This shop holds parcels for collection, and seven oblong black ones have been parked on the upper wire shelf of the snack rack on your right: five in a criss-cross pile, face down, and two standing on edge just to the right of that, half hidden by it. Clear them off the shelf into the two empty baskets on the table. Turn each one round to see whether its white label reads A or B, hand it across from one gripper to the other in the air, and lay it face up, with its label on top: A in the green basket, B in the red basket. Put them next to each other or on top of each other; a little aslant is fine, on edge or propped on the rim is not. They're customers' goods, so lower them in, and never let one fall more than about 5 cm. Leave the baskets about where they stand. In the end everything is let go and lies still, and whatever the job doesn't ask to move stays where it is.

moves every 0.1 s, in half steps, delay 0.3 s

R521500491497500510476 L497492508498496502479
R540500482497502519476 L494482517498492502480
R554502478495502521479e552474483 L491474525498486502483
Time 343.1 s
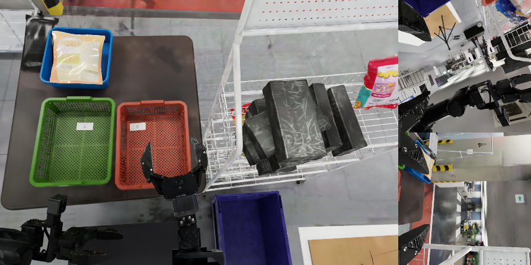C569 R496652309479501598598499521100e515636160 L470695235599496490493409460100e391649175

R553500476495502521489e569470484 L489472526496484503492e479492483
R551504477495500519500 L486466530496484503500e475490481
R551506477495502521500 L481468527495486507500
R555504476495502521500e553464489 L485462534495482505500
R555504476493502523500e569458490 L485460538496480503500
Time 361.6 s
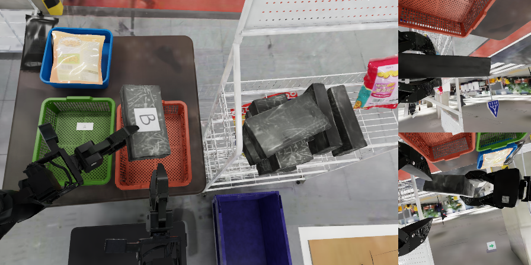C569 R490670291494500600522402501080e539631164 L474678315574530560534406505048e373652207

R560500496499520494500 L513554504499506510490e498496533
R560498498497520494500 L509554507500504512490
R561496500497520496500 L509556505499502510490
R561496500499520494500 L513554504499504508490
R560496498499522494500 L509558505497504508490
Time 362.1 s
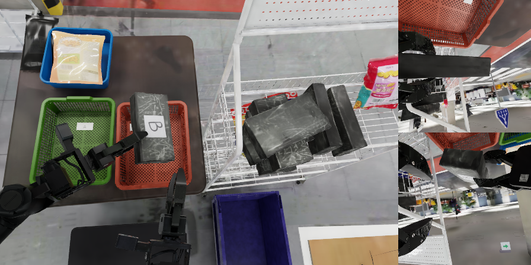C569 R505670289511500599516401498080e535629160 L477692316573538556544410504048e375652213

R560494498499522494500 L507556507499502508490
R561494500497522494500 L507554507499502508490
R561494500497520494500e497510508 L507556505497502506490e509494533
R561490500499522494500e502512514 L505556505499502506490e509494535
R557490502499522494500 L505558505499502508490
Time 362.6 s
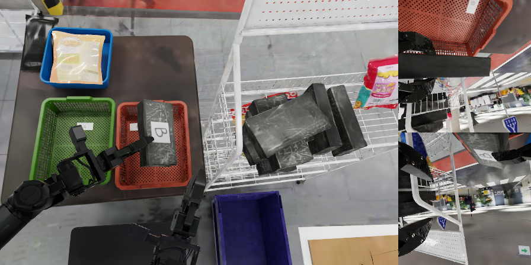C569 R520669288528500596511401497080e531630159 L481707316572545553551414503048e380652218

R555492503497522496500 L505558505497502506490
R559492500497522496500 L505556507499500506490
R554490499497522496500 L501552508499500506490
R546492500497520496500e502522526 L501544504
R538494499499518496500e510522531 L497536508501500504490
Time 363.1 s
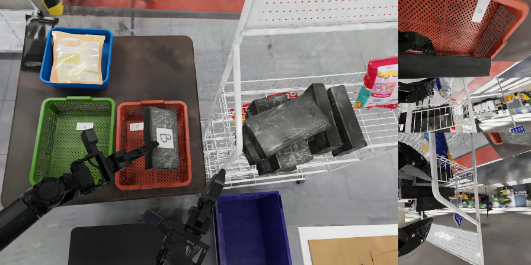C569 R535668288546501589505400498080e529633161 L483721317571549550555416505048e384651224

R517494504500508498500 L495520507e499492524
R512500502498508500500 L495516507e495492523
R518498498498512498500 L495520505501502504490
R518498500500512498500 L491522505
R516500500500508500500e502512518 L495514509
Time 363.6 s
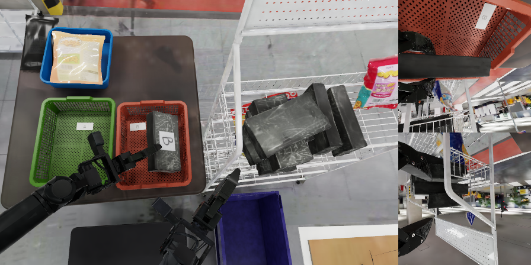C569 R544666288558500582502400499080e528637165 L485729317570551549556417505048e389650229

R516500498498508500500e504510518 L495514509
R514496500498508498500 L493516507501500504490
R514496500500510498500 L491514507
R510502499500506500500 L491510507
R504502499 L493506507
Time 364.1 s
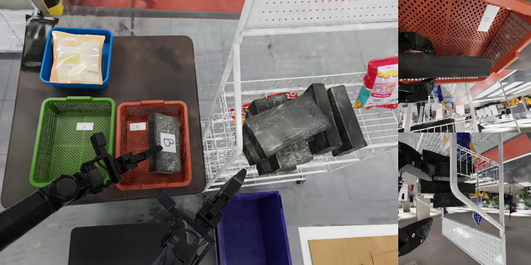C569 R548666287564500577500400500080e527640168 L485734316570553548557418506048e392649231

L491502507e491494511
L491500507e489496512
L489502508
L491500507
L491500507
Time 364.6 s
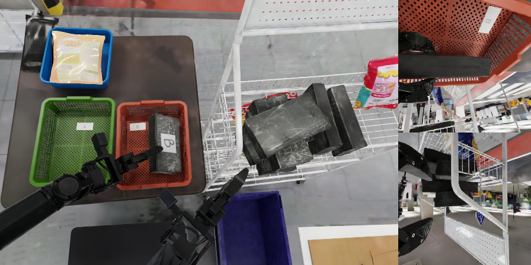C569 R549665287566500575500400500080e526641170 L486735316570553547558419506048e392649233

L493502505
hold
hold
hold
hold
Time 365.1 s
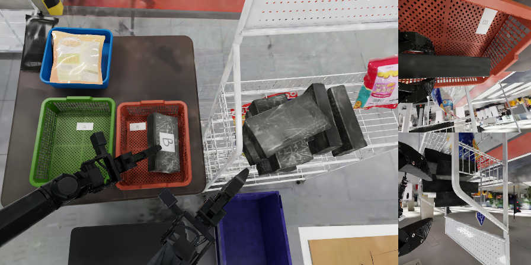C569 R550665287567500575500400500080e526641170 L484735317570553548558419505048e392649234

R511502509 L498500500500500500520
R521502517 L498500500500500500520
R527498522 L494496497500500500518
R528498524 L491492491500500500508
R526498527 L484490486
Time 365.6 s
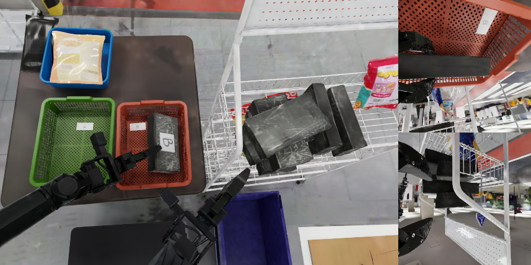C569 R551666288567501574500400501080e527641170 L484735317570553548558419505054e391649233

R526496527 L482488484
R524496529 L477484483
R524498529 L475482481e452498486
R522498527 L477478483e452496490
R519498524 L483480482
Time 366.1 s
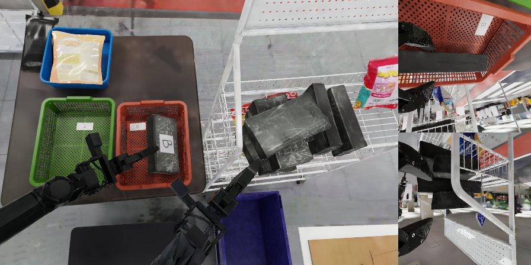C569 R558666293567501574500400501080e531642174 L481732315570553548558419505067e385649231

R515498520 L488478487
R508498511 L493492491
R505498509 L493492495
R506498511 L495488495
R508498513 L493488495
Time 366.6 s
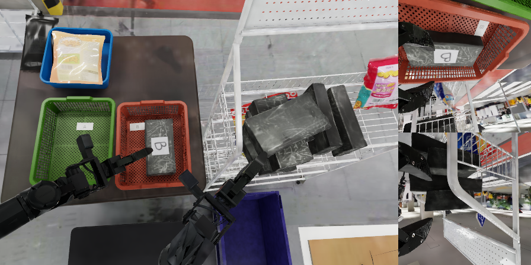C569 R563666299567501574500400501080e533643178 L477727312570553548558419505067e376649228

R508498513 L493490495
R508498511 L493490495
R508498511 L493488495
R505500507502498498460 L495494497
R501498506502498498460
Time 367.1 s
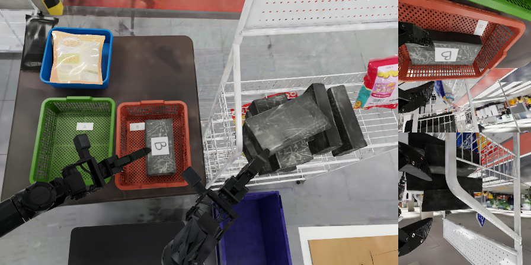C569 R564666301567501574500400501080e534644179 L476724312570553548558419505067e374648227

R500500502500500500460
R500502500500500500460
R500502500500500500460
R500502500500500500460
R500502500498500500460
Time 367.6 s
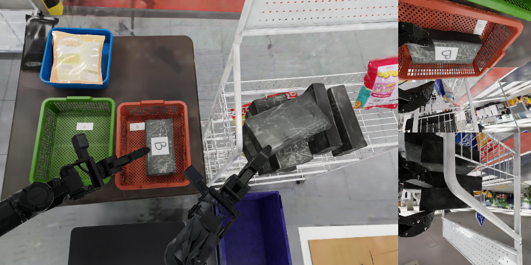C569 R565666302566499575499400500048e535644180 L475722311570553548558419505067e373648227

hold
hold
hold
hold
R511480490502498500490 L498494498500498500512
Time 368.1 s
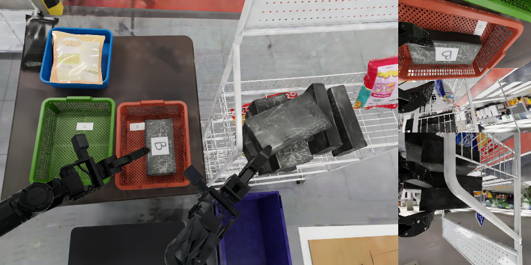C569 R565666302566500575499400500048e535643179 L475723311570553548558419505067e372648226

R524458481504494497490 L496486499502498498512
R518436471505490495490 L494484497501498496510
R506424469509488493490 L492486499501498496504
R498432472507488495490 L494488499
R478442475507486495490 L494486499502496498500
R456442476507482495490 L492484499504496497500
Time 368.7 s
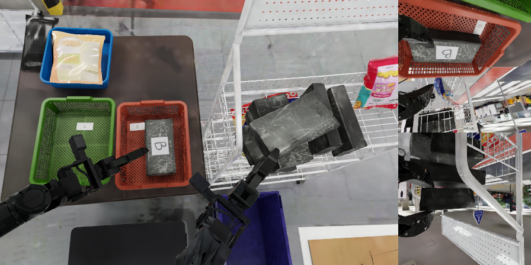C569 R568658298562498578498400499048e540637173 L474720311570552549557418505078e371648225

R448448475508482497490 L494484497501498496500
R443452480508482499490 L490480499501496496500
R435460483506484499490 L490474499503496494500
R458474492504490499490 L493484495
R457482494504490499490 L489478495501496496500
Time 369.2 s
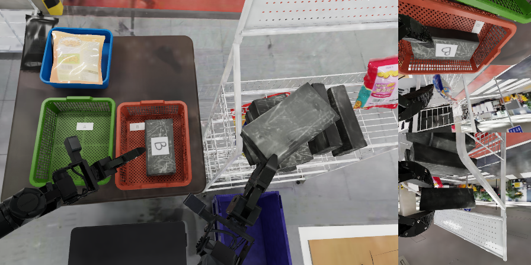C569 R559646291551492586497400493048e544625162 L472716310570549552555416506079e368648222

R440476492508486499490 L484464498503492492500
R424474490508482503490 L481458495505492489500
R453482494504488501490e492490485 L487476494501496494500
R453484496504488501490e488494487 L489474493501496494500
R441484496505488503490 L483462496503494492500
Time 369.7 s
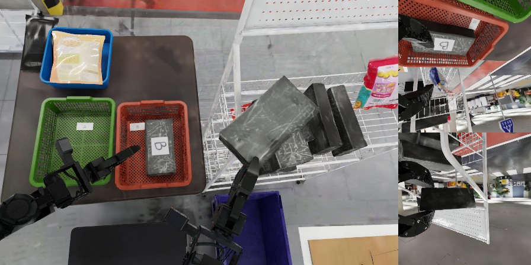C569 R545641289541489591498401488048e545621159 L470709310570544556549413506079e364647218

R427484496505484505490 L481458495503492490500
R451488497505490503490 L487474496501494494500e492500475
R452490501505490503490 L489474493501494492500e494500473
R436492503505486505490 L483462496503492490500
R426494504505482507490 L481456495502492488500
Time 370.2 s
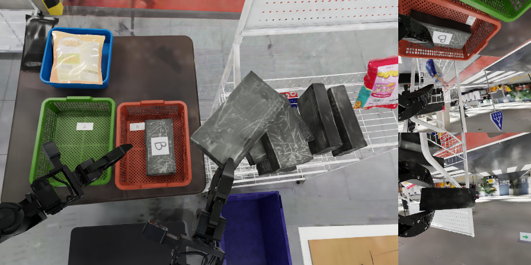C569 R531639287531488594503401487048e543619156 L466700309570538560543410506079e359646213

R454494502505488503490 L487474496501496492500
R460496505503490504490 L489478495501496494500
R451500509503488506490 L485470496503494492500
R443504514503486508490 L485466494503494490500
R446508516501486510490 L483470494501494492500
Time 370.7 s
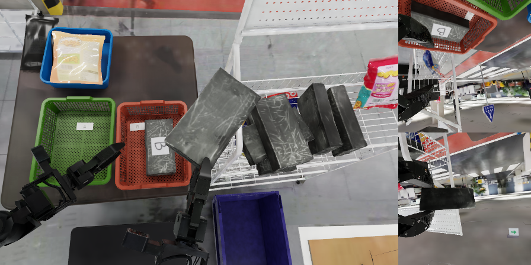C569 R518639288521488597509401486048e542620157 L463693307570532564536407507079e357645207

R448512517501486510490e487520510 L485468496501494492500
R450514519501486510490e487520510 L485466496503494490500
R454518520499488510490 L485468496503494490500
R457516522499488510490 L485472496501494492500
R455518524499488510490 L487472496501494492500
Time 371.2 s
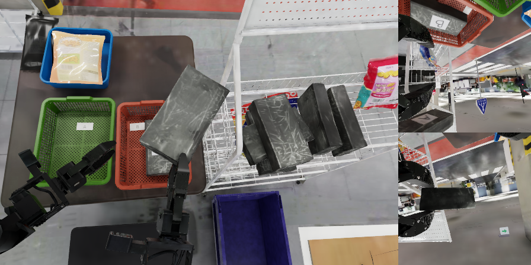C569 R503644291509490599520403489048e541625160 L459684306569524569527404507079e354644203

R457520526499488510490 L487472496501496492500e499498476
R457522526497488510490 L487474496501496494500
R459522526497488510490 L486474498503494492500
R461522528497488510490 L490474497503496492500
R462524530497490510490 L488478498501496494500
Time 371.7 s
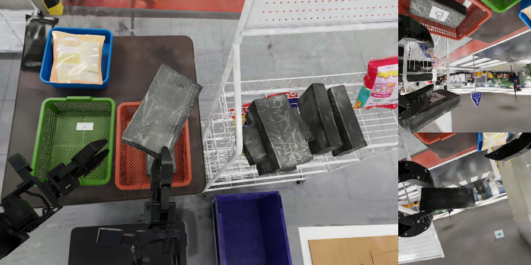C569 R492651297499495600531405495048e539631165 L455677305567519572519402507079e352642198

R462524530497490510490 L488476498501496494500
R461524528495490511490 L489478495501496494500
R467522525497492508490 L490480497501496494500
R471516522499494508490 L492484499501496496500
R476512519499494506490 L494488499
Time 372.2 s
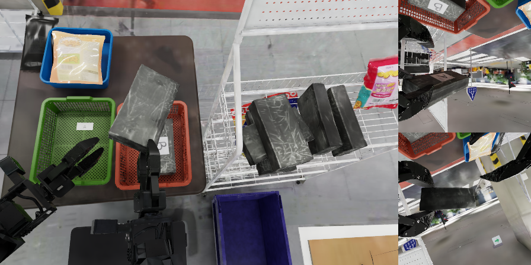C569 R483659302491499600540408503048e538637171 L453671305566514574513401506079e351641195

R487502512 L498492498502500498500
R489500510500498502490 L496494501
R487502512501498504490 L496496501500498498500
R487500512 L496496501
R489498510500498502490 L500494498
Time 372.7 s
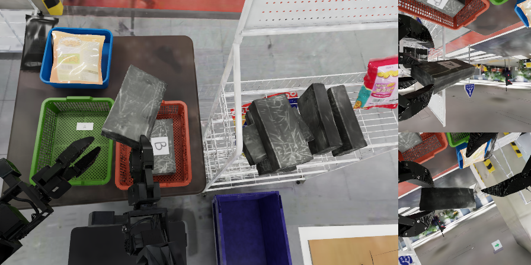C569 R476665307485503599545411509048e536641176 L451667304565510576510401505079e350640193

R489498508 L498494500
R489498510501498504490 L496494501502498498500
R489500510 L496496501
R493496507
R497494505494502545490
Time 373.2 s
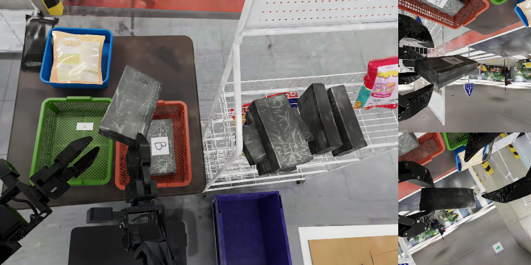C569 R473667309483504598547413512048e534642177 L450666304564510576508401505079e350640192

R498492502488502588490
R510490503485506599490
R512494502483506597490
R508494503483506597490
R508496503483506599490
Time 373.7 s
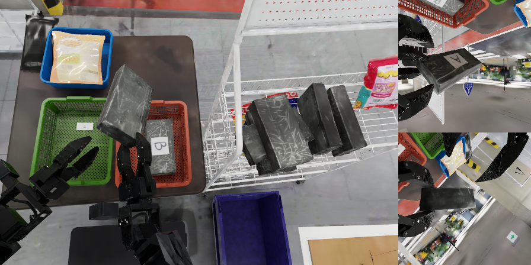C569 R471668309481504598574435517048e533643177 L450665304564509577508400505079e350640192

R506496501483506599490e486506502
R506498501483506597490e495506509
R498494502485504597490
R498492502485504599490
R500492500483504599490e496502501
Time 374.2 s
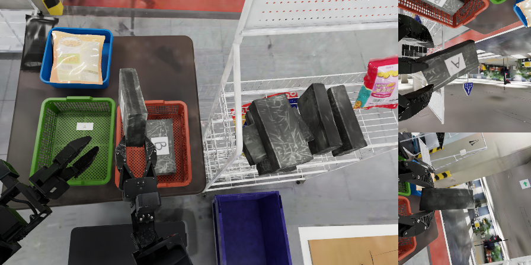C569 R472668310482505598593534515048e526644174 L450665304564509577508400505079e350640192

R502492498483506599490e509500505
R498486500485504599490
R498486502485504599490
R502488502493504553490
R504488501500502512490e506500503
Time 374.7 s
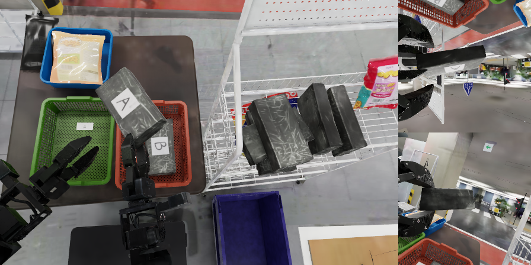C569 R472669309482505598526597500048e524644174 L450665304564509577508400505079e350640192

R502492502e509500507
R501492504
R501492504
R503492504
R502492502
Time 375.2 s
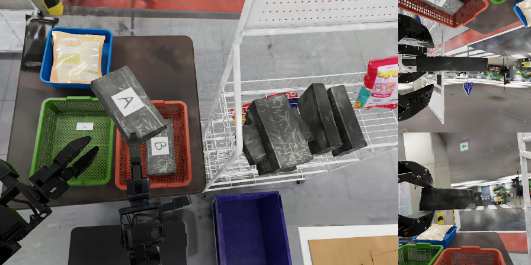C569 R472668309482505598492600494048e524644173 L450665304564509577508400505079e350640192

R502496502
hold
hold
hold
hold
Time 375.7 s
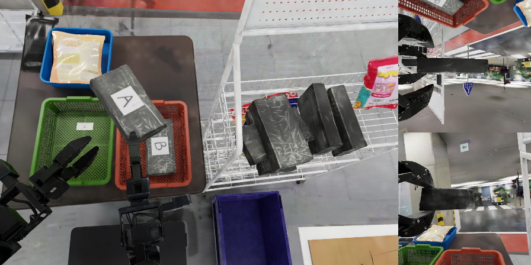C569 R472667310482504598492600495047e524644173 L450665304564509577508400505079e351641192

L510500517
L519502536500498500500
L526502545
L528502543500498500500
L530502542
L530502542500498500500
L528502539
L526502531
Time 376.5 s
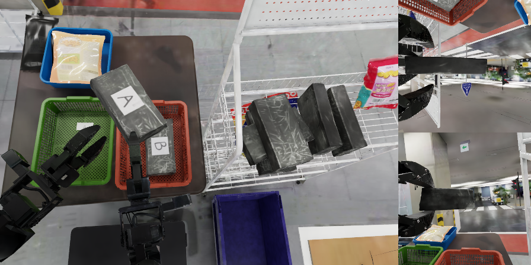C569 R472667310482504598492600495047e524644173 L455666313562509578508400505079e357645198

L522502525
L514502514
L510502511
L512504511
L514502512e519508505
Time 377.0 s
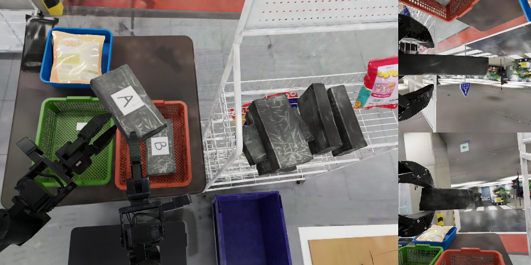C569 R472667310482504598492600495047e524644173 L460666321561509579507400505079e364649204

L512502511e519506505
L506502513
L508504513
L508502511
L505502505500500502460
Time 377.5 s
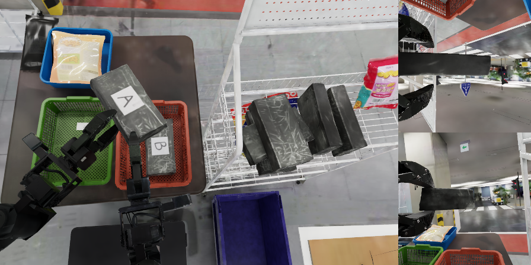C569 R472667310482504598492600495047e524644173 L463667323561509578507400505079e367650206

L504502501500500502460
L504500499500500500460
L502502500500500500460
L502500500500500500460
L502498500500500500460
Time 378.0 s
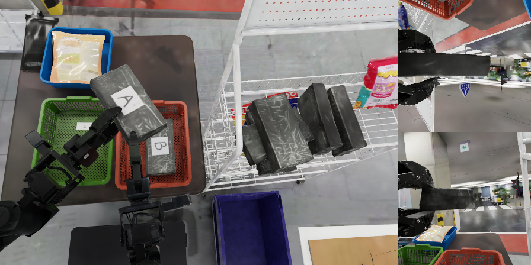C569 R472667310482504598492600495047e524644173 L464667325561509579508400505050e369651207

L502498500500500500460
hold
R498500498500500500533
R498500498500500500533
R519502491500500500530
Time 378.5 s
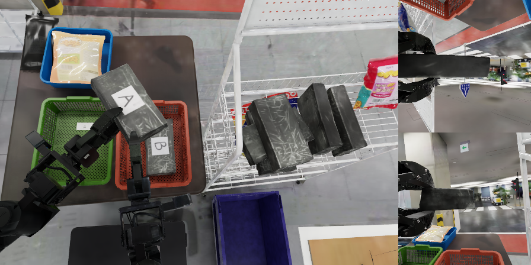C569 R473667310482504598492600495047e525644173 L464667325561509579508400506048e369651207

R542504482500500500516e552482499
R556508478500502498506e562476495 L486510500499504504490
R552506479 L471522498497508506490
R554506480 L458528502495510509490
R558506480 L454528504495510511490
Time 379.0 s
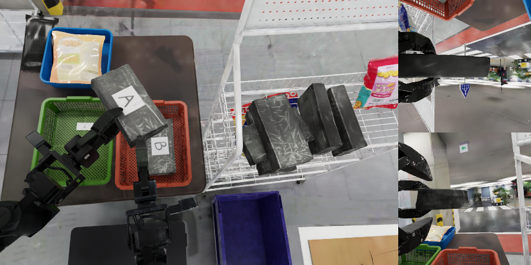C569 R478668308482503598492600495079e530642173 L464668325562510578509401506048e368650207

R558506482502500498496 L454530504496508513490
R558508482 L456530504495508511490
R558508482e528468482 L458530502495508511490
R556506480e524468481 L454530504495508511490
R558506482500502498500 L456530504495508511490
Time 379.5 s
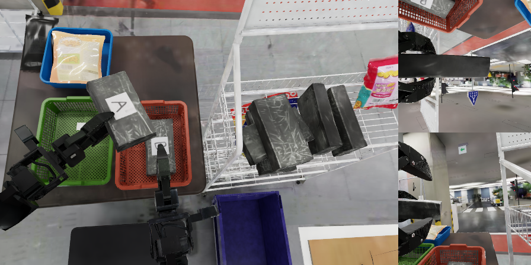C569 R491669303482502598492600496079e541634170 L456674324568518571517402509048e358646210

R558506484 L454530506497508510490
R558508482499502496500 L456528504497510510490
R558508482 L456530504497508510490
R558510482 L456528506497508510490
R558508482 L458530504495508511490
